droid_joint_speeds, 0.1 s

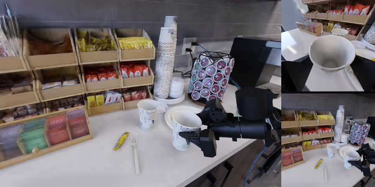R joints 36 88 34 31 0 1, 344 252 115, 75 55 -38, 59 -81 -1, 77. Camera 99 537 417, 80 -38 -47, -43 -90 2

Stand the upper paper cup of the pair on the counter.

[-0.01, 0.02, -0.02, 0.09, -0.02, -0.04, 0.13]
